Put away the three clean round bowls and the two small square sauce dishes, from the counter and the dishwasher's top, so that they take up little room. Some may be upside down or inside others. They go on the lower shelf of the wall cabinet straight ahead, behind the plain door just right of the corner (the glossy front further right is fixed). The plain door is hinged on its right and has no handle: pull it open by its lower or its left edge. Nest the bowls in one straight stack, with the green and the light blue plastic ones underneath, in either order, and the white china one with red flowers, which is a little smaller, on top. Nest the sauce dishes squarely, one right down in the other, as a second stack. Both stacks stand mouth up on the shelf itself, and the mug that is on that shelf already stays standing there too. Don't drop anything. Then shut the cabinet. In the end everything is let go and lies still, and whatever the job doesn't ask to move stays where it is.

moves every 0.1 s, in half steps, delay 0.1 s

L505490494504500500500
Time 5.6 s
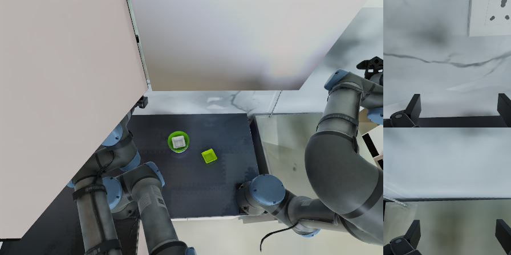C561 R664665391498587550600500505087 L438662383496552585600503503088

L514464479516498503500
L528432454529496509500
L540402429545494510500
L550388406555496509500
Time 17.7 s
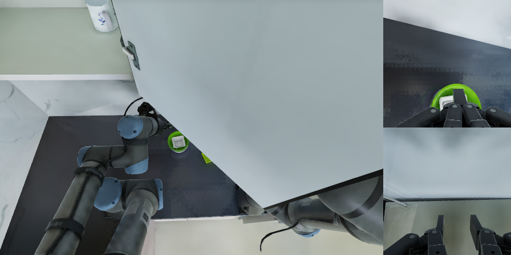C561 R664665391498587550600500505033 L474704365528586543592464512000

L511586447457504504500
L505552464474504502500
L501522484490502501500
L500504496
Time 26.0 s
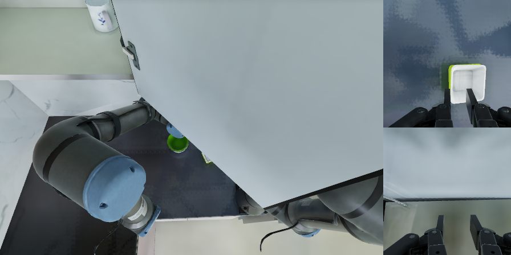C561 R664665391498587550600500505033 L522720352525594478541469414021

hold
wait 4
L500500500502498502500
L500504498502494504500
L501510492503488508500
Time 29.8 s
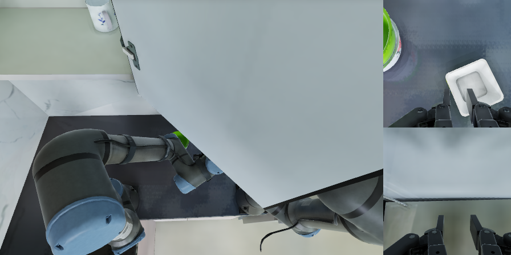C561 R664665391498587550600500505033 L520728340496590544600502505022

L499502484530462481500
L499500484528464476500
L501496484526468476500
L499494486522474476500
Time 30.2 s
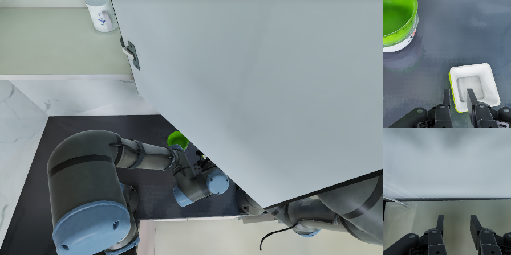C561 R664665391498587550600500505033 L520728337495581559595486528022

L499494488520478480500
L499496490516484483500
L501498492509490491500
L498500496504496496500
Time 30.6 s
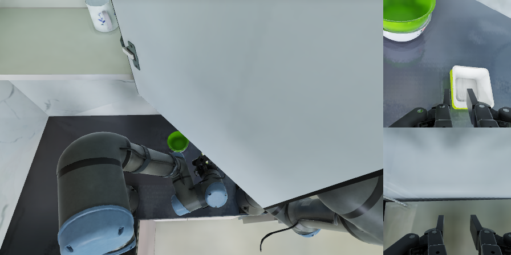C561 R664665391498587550600500505033 L520727335496574568588470537022

hold
hold
hold
hold
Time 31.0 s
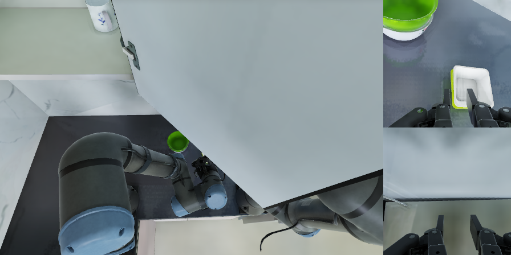C561 R664665391498587550600500505033 L520727334496573569587469538022

L499510508
L497518516
L494524522
L495518516
L497518516
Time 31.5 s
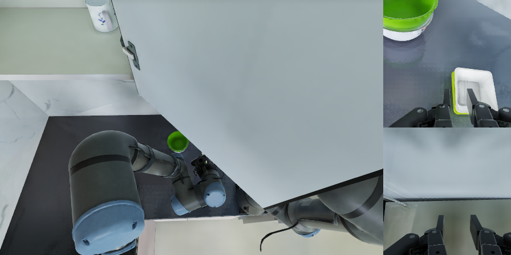C561 R664665391498587550600500505033 L520730337496573569587469538022

L498520518
L498524524
L499516516
L497514512
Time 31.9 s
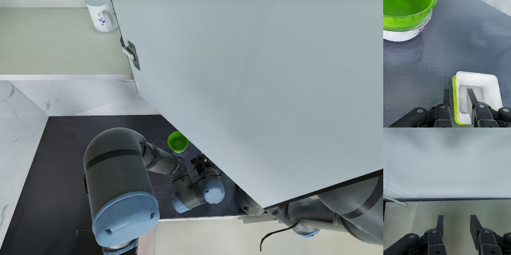C561 R664665391498587550600500505033 L519733340496573569587469538022

L499512512
L499512512498500500478
L499508508498500500478
L500502502500500500479
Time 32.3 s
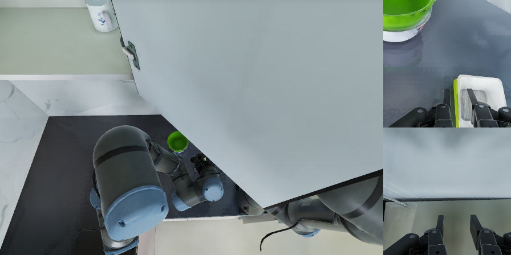C561 R664665391498587550600500505033 L519735342496573568587469538014

L500500502500500500493
L500500500500500500493
L500500500500500500494
L500492500
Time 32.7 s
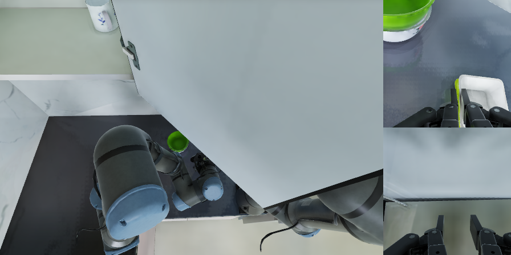C561 R664665391498587550600500505033 L519735342496573568587469538006

L500484500
L500464500
L502448502
L502434502
L502432502
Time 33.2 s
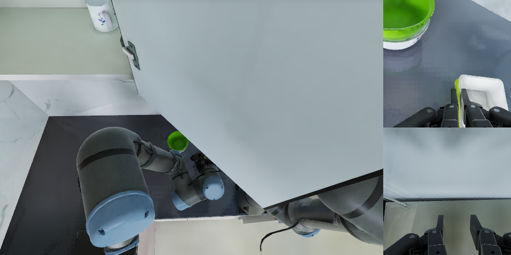C561 R664665391498587550600500505033 L519729342496573568587469538006

L502430502
L502430502
L502454502
L500478500
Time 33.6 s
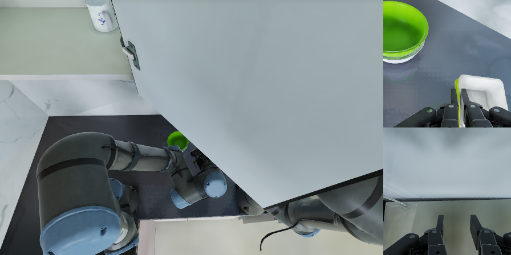C561 R664665391498587550600500505033 L519717342496573568587469538006

L500498500
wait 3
L495494508500498500494
L476482524498490500494
L446464545498480498494
L414446565498470496494
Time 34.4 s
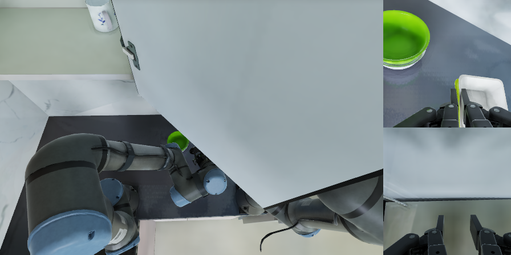C561 R664665391498587550600500505033 L516714345494573568586470541006

L381434574496462496494
L351428573496456496494
L326424563497450494494
L307424543497444492494
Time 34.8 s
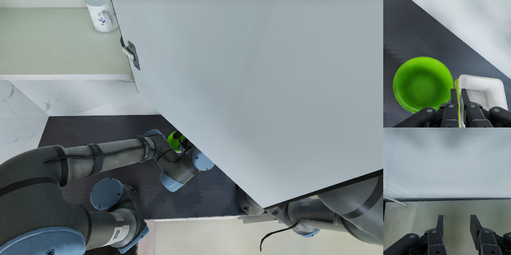C561 R664665391498587550600500505033 L493702358479575563572468561006

L295428520497440492494
L294438490497440492494
L303448463499440492494
L319460438499440492494
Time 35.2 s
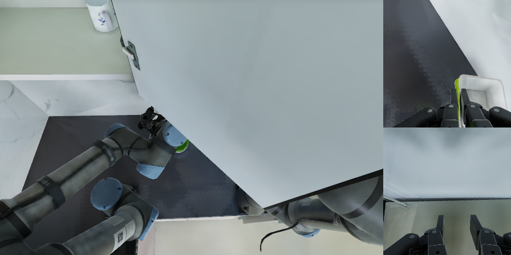C561 R664665391498587550600500505033 L456689360462577550543467584006

L340472420501442492494
L367484410501444492494
L394494406501450492494
L419502413501456494494
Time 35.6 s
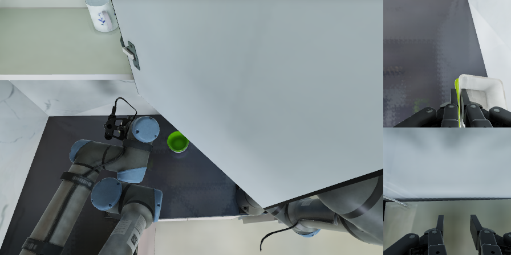C561 R664665391498587550600500505033 L428684346450580534508465593006

L442506425500464496494
L463506443500474496494
L481504464500484498494
L491504485500494498494
